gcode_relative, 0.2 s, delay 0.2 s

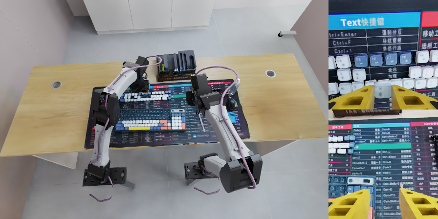R 309 -209 205, 59 -1 -81, -1 -100 1, 30. L 451 55 60, 14 -6 -99, -3 -100 6, 16. Camera -123 -48 936, 45 -1 -89, -6 -100 -1

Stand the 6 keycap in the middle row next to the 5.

T1 G91 G1 X0.0 Y0.0 Z0.0 A0.0 B0.0 C0.0 S30.1
T2 G91 G1 X-2.1 Y0.7 Z-5.5 A0.5 B0.9 C-0.1 S11.6
